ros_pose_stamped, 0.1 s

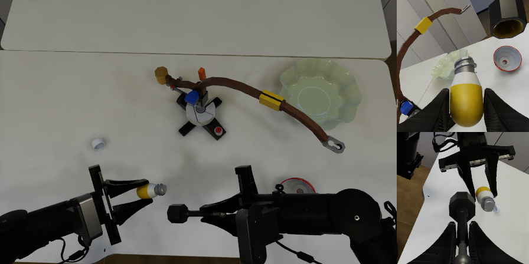R 193 -27 302, 1 86 -51, 90 22 37, 9. L 230 96 241, 44 -88 -18, -81 -30 -50, 28. Camera 106 -16 863, 38 3 -93, 9 -100 0
right_pose: {position: {x: 0.1933, y: -0.0268, z: 0.3017}, orientation: {x: -0.465, y: -0.735, z: -0.419, w: 0.262}}
right_gripper: {position: 0.0086}
left_pose: {position: {x: 0.2303, y: 0.0965, z: 0.2409}, orientation: {x: 0.524, y: -0.561, z: 0.614, w: 0.183}}
left_gripper: {position: 0.0279}

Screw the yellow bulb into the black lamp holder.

right_gripper: {position: 0.0000}
left_pose: {position: {x: 0.2119, y: 0.0905, z: 0.2419}, orientation: {x: 0.508, y: -0.568, z: 0.611, w: 0.213}}
left_gripper: {position: 0.0239}
